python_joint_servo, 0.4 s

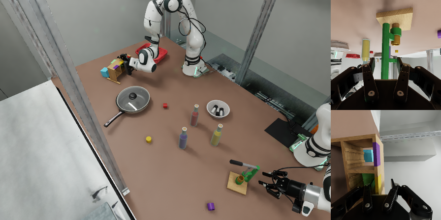R joints -37 25 18 -140 -131 104 73, 493 -883 134, 38 -91 -15, 5 -14 99, 58. L joints -12 4 30 -152 -75 112 -29, 410 443 145, 23 -86 -46, 96 27 -3, 51. Camera 1019 443 1100, -39 -52 -76, -80 61 0
right.servo_j([-0.647, 0.429, 0.309, -2.442, -2.280, 1.820, 1.279])
right.gripper.move(0.058)
left.servo_j([-0.213, 0.064, 0.528, -2.645, -1.307, 1.946, -0.509])
left.gripper.move(0.051)

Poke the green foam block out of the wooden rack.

right.servo_j([-0.621, 0.462, 0.279, -2.401, -2.291, 1.846, 1.272])
left.gripper.move(0.050)
